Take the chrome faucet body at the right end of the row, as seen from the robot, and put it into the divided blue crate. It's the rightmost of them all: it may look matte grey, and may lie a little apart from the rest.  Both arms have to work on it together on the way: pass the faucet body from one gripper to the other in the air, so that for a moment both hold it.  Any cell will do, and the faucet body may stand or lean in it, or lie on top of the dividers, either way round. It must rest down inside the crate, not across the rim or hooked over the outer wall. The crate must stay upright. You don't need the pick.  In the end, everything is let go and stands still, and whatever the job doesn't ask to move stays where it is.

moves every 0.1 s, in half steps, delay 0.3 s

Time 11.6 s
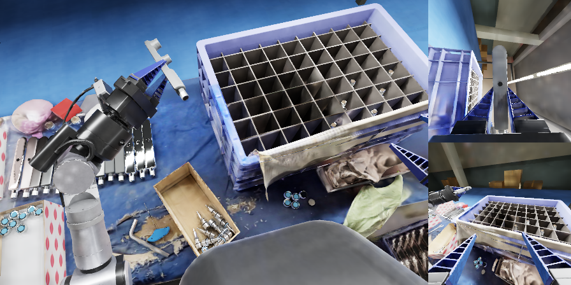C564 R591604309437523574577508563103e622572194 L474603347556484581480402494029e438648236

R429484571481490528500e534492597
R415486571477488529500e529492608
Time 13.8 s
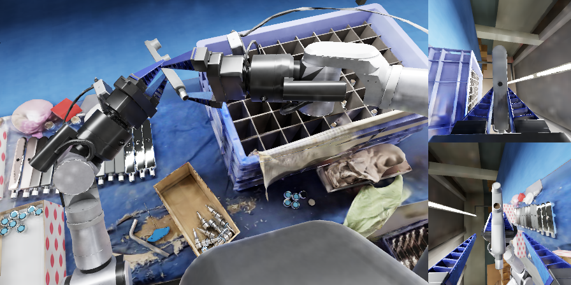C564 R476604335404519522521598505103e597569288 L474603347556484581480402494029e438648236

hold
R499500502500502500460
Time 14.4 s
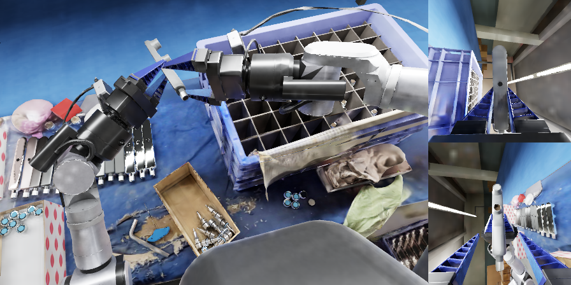C564 R476603336405519523521598505071e597568288 L474603347556484581480402494029e438648236

R502500501500500500460
R502500501500500500472
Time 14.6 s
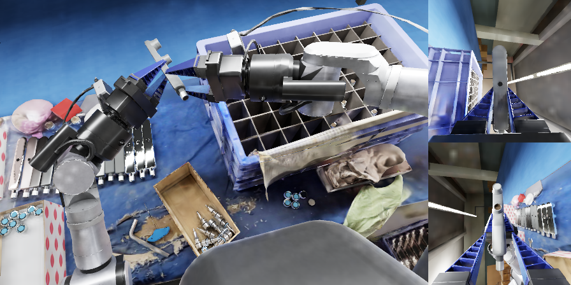C564 R476603336405519523521598505043e597568288 L474603347556484581480402494029e438648236

R502500501500500500472
R500500500500500500472
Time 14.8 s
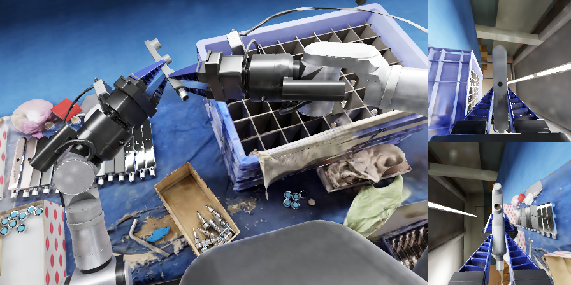C564 R476603336405519523521598505029e597568288 L474603347556484581480402494029e438648236

hold
hold
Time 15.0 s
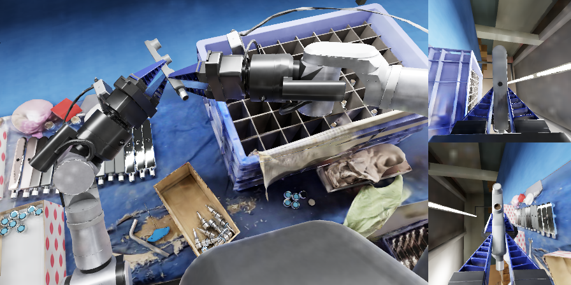C564 R476603336405519523521598505029e597568288 L474603347556484581480402494029e438648236

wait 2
L500500500500500500540
L500500500500500500540
L500502500500500500540
L500504500500500500535
L500504500500500500520
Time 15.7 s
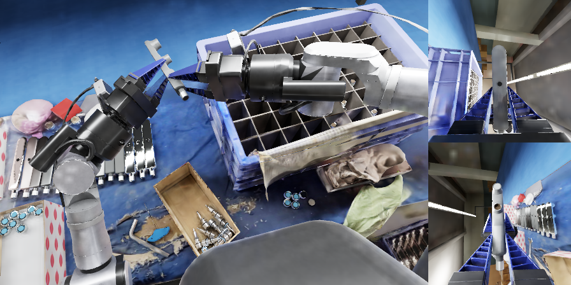C564 R476604336405519523521598506029e597568288 L474603347556483581479402494055e438648236

L498504501499500502509
L498504501
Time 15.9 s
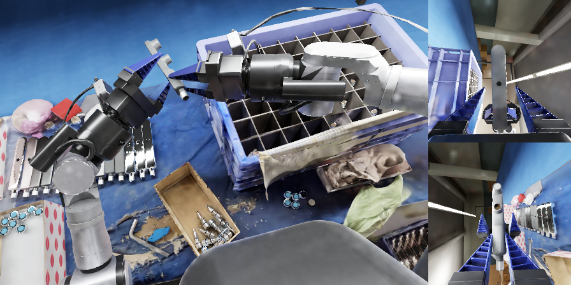C564 R476604336405519523521598506029e597568288 L474602347556483581479402494081e438648236

L498504499
L500506500
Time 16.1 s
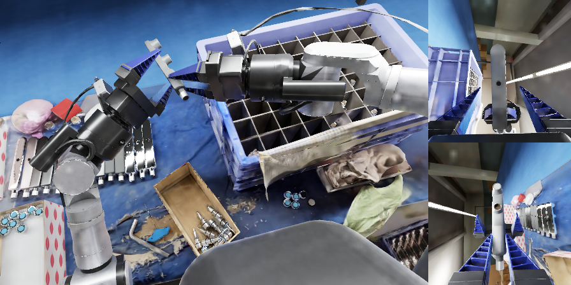C564 R476604336405519523521598506029e597568288 L474602347556483581479402494090e438648236

L499506502
L498506501
L498506501
L498506499
L500506500
L499506502
L498504501
L498504501
L500504500
L500504500
L498504501
L498504501
L500504500
R504500501502500499490e501500498 L500506500
R511500505511498497490e503498497 L498506501
R521500508521494494490e506494493 L498506501
R532502513531492488490e509490490 L500506500
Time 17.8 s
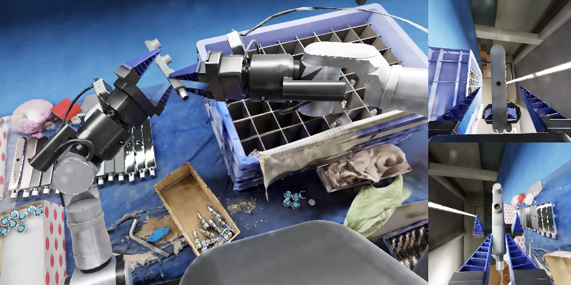C564 R476604336405519523521597506029e597568288 L474602347556483581480402494090e438648236

R542504519540490485490e514488487 L500506500
R552510521547488480490e517486484 L498506501
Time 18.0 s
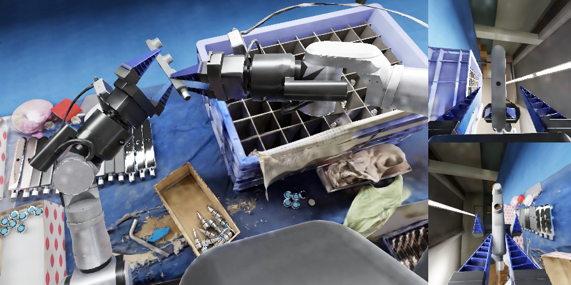C564 R478604336405520522523596514029e598568287 L474602347556483581480402494090e438648236

R562516522549486475490e518486482 L498504501
R574522526550486471490e521486479 L498504501
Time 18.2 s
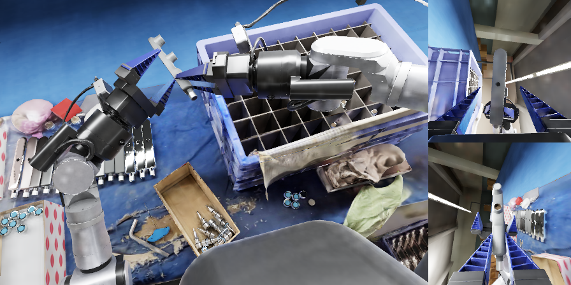C564 R482605338405522522528592528029e599567286 L474602347556483581480402494090e438648236

R583528530551486467490e521486477 L500504500
R595536532550484463490e521486477 L500504500
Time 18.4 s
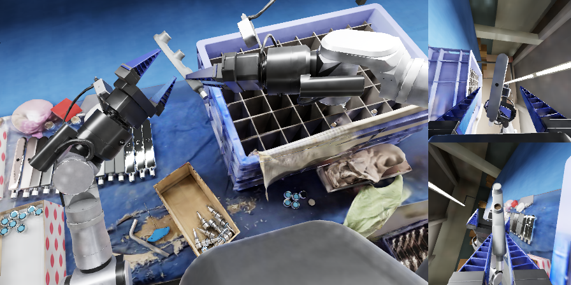C564 R488607339406527521534582546029e601565284 L474602347556483581480402494090e438648236

R603540532547484462490e521488477 L498504501
R610542536541486460490e521490477 L498504501
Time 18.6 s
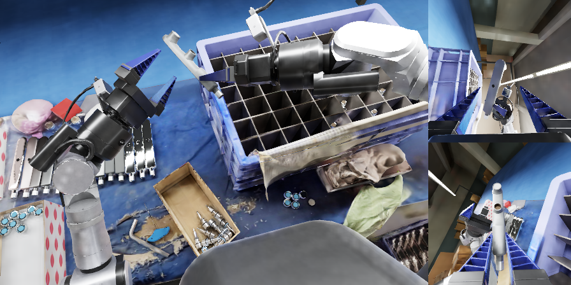C564 R497610342409534521540567563029e603564282 L474602347556483581480402494090e438648236

R613542535537488459490e521492477 L500504500
R613538533533490460490e521494479 L500506500
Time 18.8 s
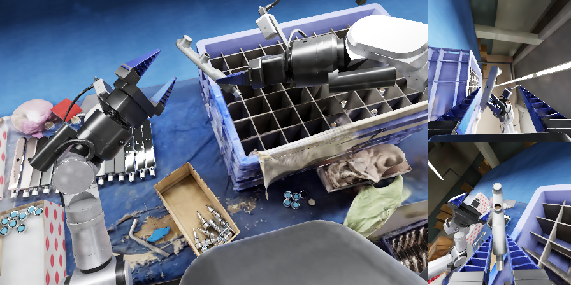C564 R507614345413544522543548576029e605563280 L474602347556483581480402494090e438648236

R611534528526490462490e518494480 L498506501
R601528525520492466490e515496484 L498506501
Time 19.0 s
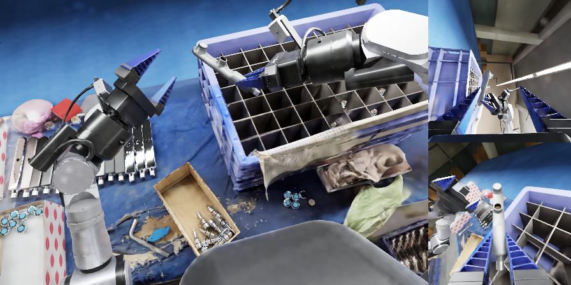C564 R519619348419554524545530584029e608562278 L474602347556483581480402494090e438648236

R586522521516496473490e513498485 L500506500
R564516515512496481490e510498488 L500506500
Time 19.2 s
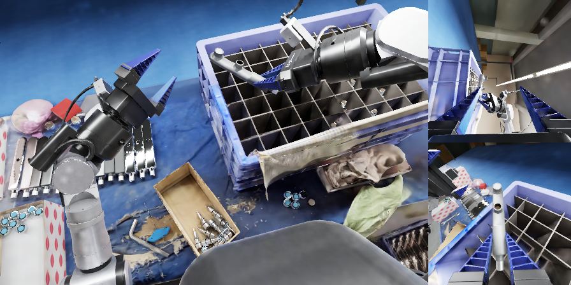C564 R531623351427562527545515588029e609562276 L474602347556483581480402494090e438648236

R539508509505498489490e506498493 L498506501
R515502504e503500497 L498504501
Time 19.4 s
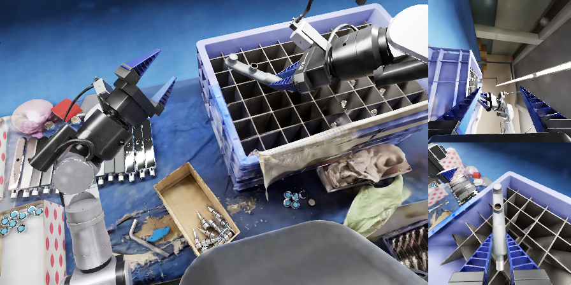C564 R540626353433568529544505590029e611561274 L474602347556483581480402494090e438648236

R503500503 L498504501
R500498500 L500504500
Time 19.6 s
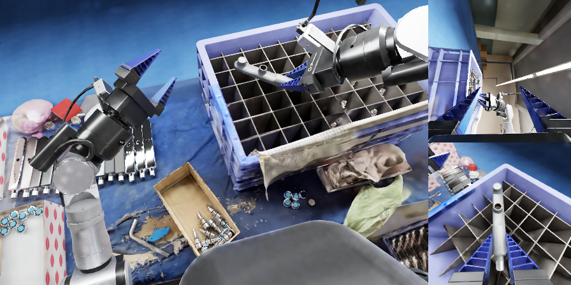C564 R544627354436570530543501590029e611561274 L474602347556483581480402494090e438648236

L500504500
L498504501
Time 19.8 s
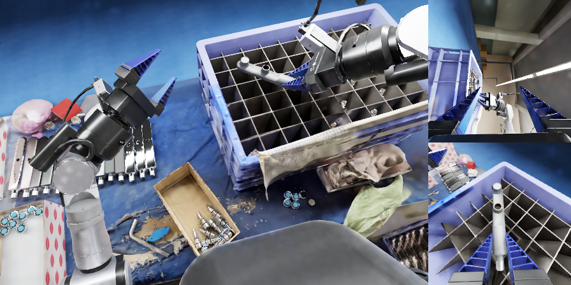C564 R544627354436570530543500590029e611561273 L474602347556483581480402494090e438648236

L498504501
L500504500
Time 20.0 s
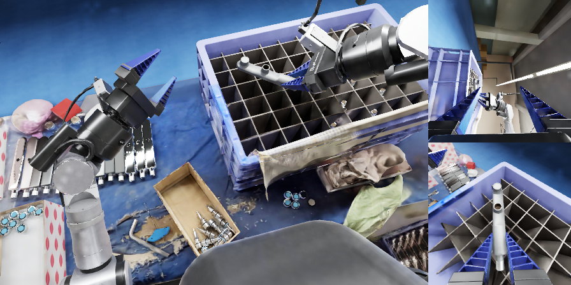C564 R544627354436570531543500590029e611561273 L474602347556483581480402494090e438648236

L500506500
L498506501
L498504501
L500506500
L500506500
L498506501
L498504501
L498504501
R503508503 L500504500
R507514504501498498490 L500504500
R510518507 L498506501
R508514509 L498504501
R506512508 L499506502
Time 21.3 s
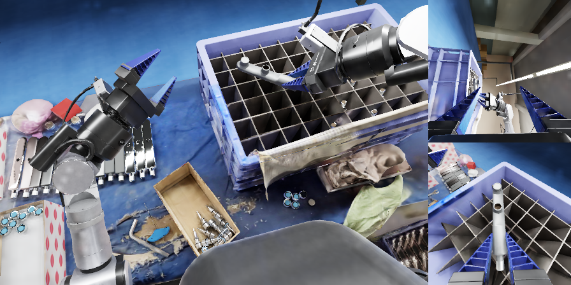C564 R545628354436571530543500590029e611562274 L474602347556483581480402494090e438648236

R504510507 L499506502
R505508506 L498504499
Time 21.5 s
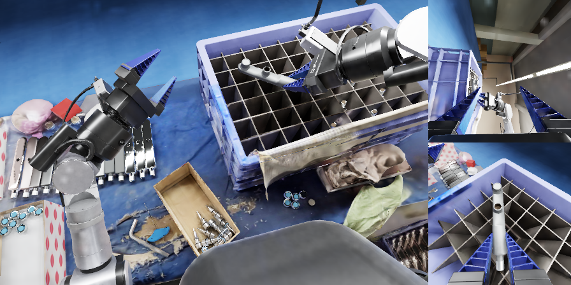C564 R546630355436571530542500591029e611562274 L474602347556483581480402494090e438648236

R503506505 L498504499
R501506504500498500490 L500504500
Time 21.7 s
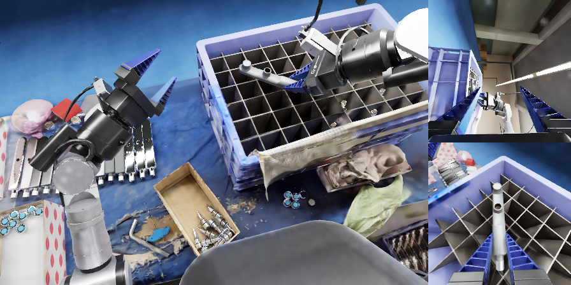C564 R546631355436571530542500591029e611562275 L474602347556483581480402494090e438648236

R501506504 L499506502
R501508502 L498506501
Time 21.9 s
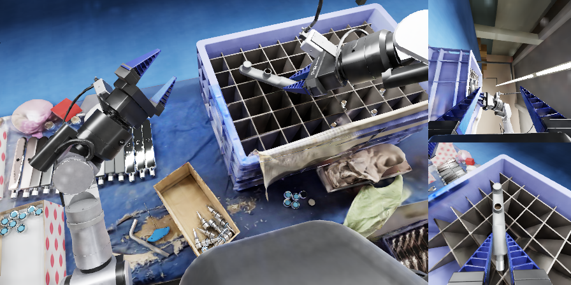C564 R547632355436571530542500591029e611563275 L474602347556483581480402494090e438648236

R501506502 L498504501
R499506504 L499504502
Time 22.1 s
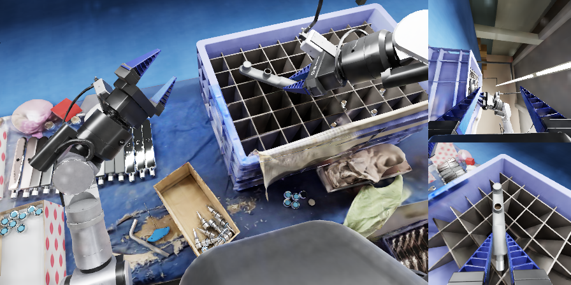C564 R547632356436571529542500591029e611563275 L474602347556483581480402494090e438648236

R499506504 L499506502
R501506504 L498506501
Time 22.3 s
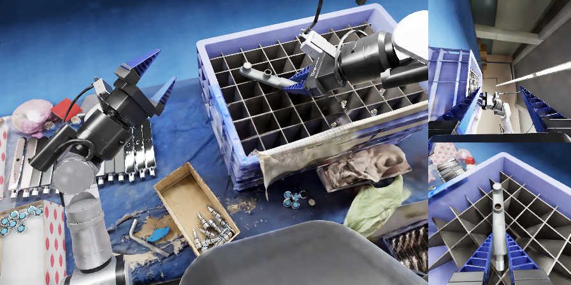C564 R547633356436571529542500591029e611563275 L474602347556483581480402494090e438648236

R501506504 L498506501
R501506504 L500506500
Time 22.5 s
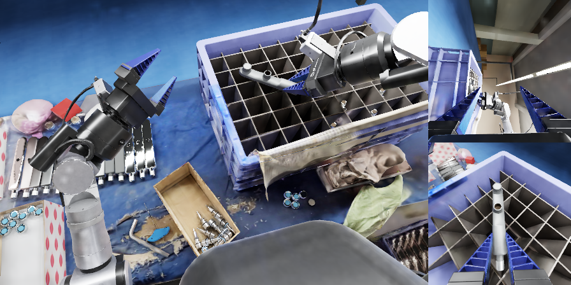C564 R547634356436571529541500591029e611563276 L474602347556483581480402493090e438648236

R501506504502498499490 L500506500
R501506504 L498506501
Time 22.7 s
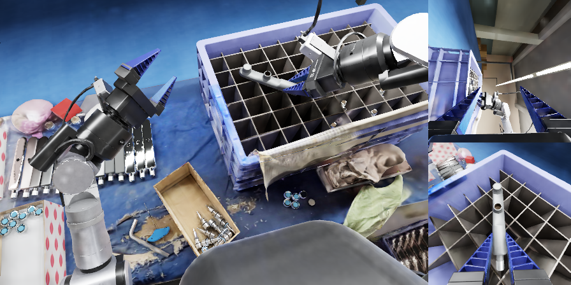C564 R547635356436571529541500591029e611564276 L474602347556483581480402494090e438648236

R501506504 L498504501
R501504502 L498504499
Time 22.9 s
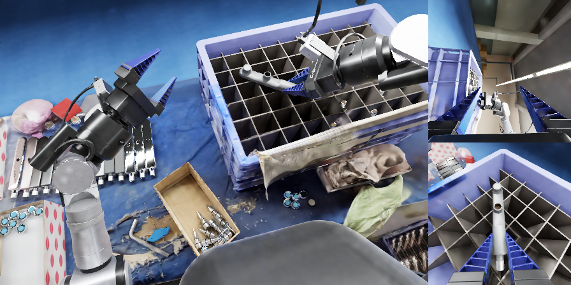C564 R547635356436571529541500591029e611564276 L474602347556483581480402494090e438648236

L500504500
L500506500
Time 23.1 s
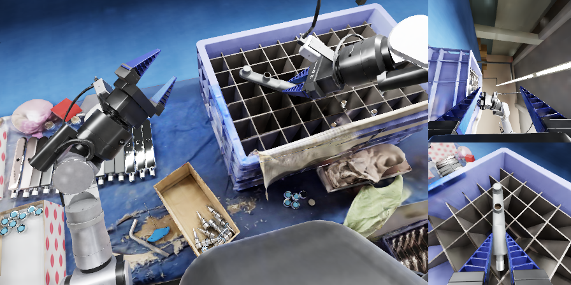C564 R548636356436572529540499591029e610564276 L474602347556483581480402494090e438648236

L498506501
L498504501
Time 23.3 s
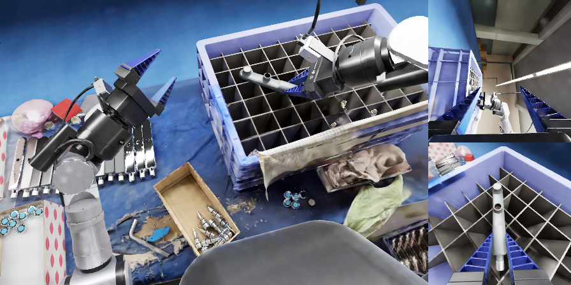C564 R548636356436571529541499591029e610564276 L474602347556483581480402494090e438648236

L498504499
L500504500
L499506502
L498506501
L498504501
L500504500
L500506500
L498506501
L498504501
R500502500498500499524 L500504500
R500500500498500499524 L500504500
R500500500500500500520 L498504501
L498504501
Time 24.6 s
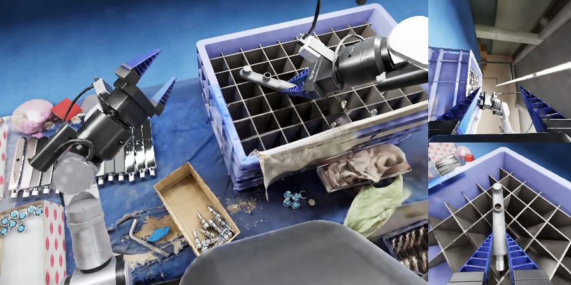C564 R547636356436571529541499591031e610564276 L474602347556483581480402494090e438648236

L500506500
R502504499 L500506500
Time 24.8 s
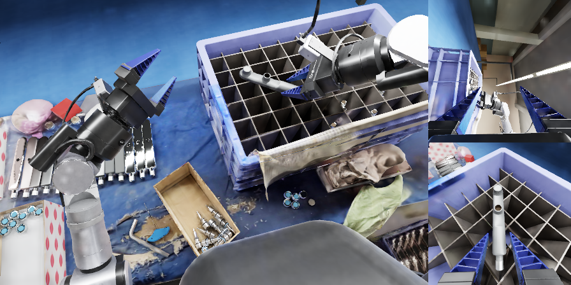C564 R547636357436571529541499591051e610564276 L474602347556483581480402494090e438648236

R502504499 L498506501
R502490499498500499515 L498504501
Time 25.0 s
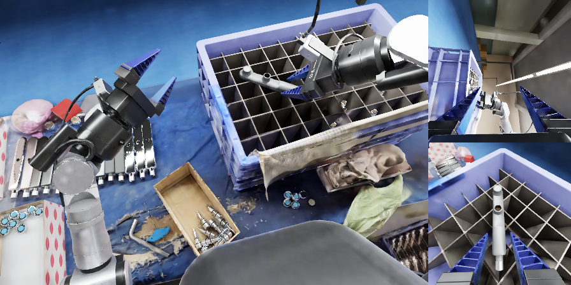C564 R547636357436571529541499591051e610564276 L474602347556483581480402494090e438648236

R502478499498500499515 L498504501
R504470501500500500508 L499506502
R504470499 L499506502
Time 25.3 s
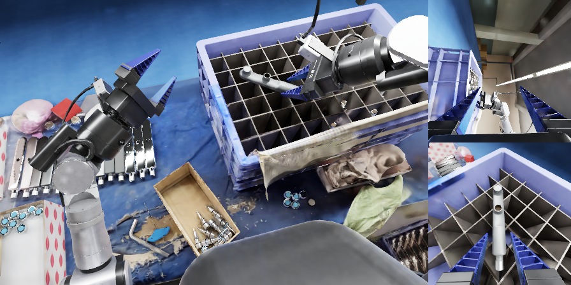C564 R547636356436571528541500591057e610564276 L474602347556483581480402494090e438648236

R504470499 L498504499
R504470499 L498504499
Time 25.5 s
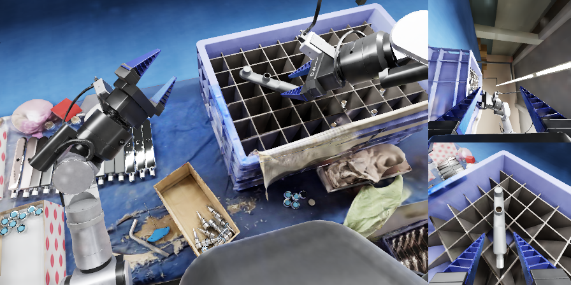C564 R547633356436571528540500591065e610563276 L474602347556483581480402494090e438648236

R506472500501500498514 L500504500
R506472500501500498514 L499506502
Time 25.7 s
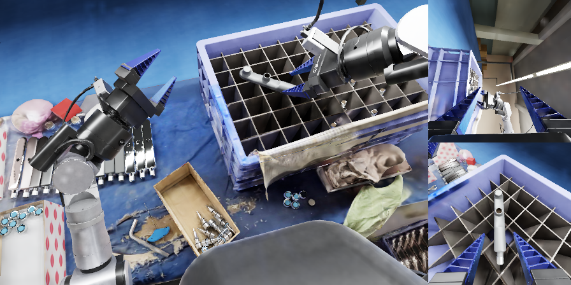C564 R547629356436571528540500591065e610563275 L474602347556483581480402494090e438648236

R507470498500500500509 L498506501
R509470498 L498504501
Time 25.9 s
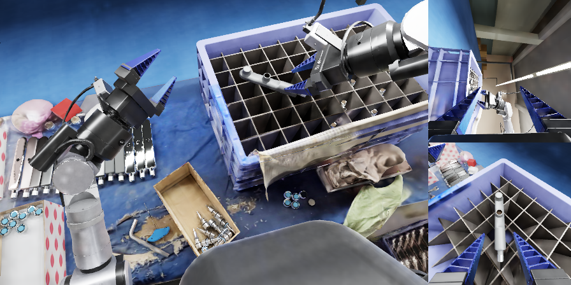C564 R548627356436572528540500591071e610562275 L474602347556483581480402494090e438648236

R508470500 L500504500
R506472500 L500506500
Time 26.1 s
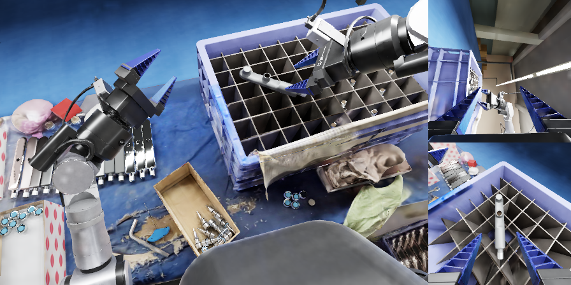C564 R548624355436571528540500592079e611561274 L474602347556483581480402494090e438648236

R504482499 L498506501
R504494499 L498504501
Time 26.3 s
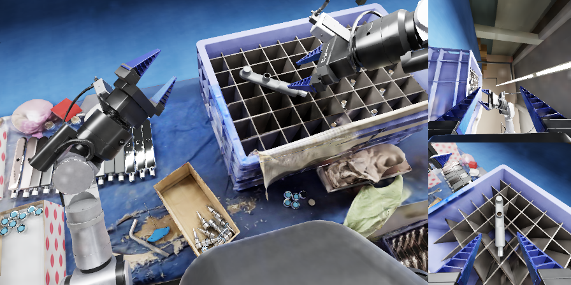C564 R549621355436571528540500592080e611561274 L474602347556483581480402494090e438648236

L498504501
L500506500
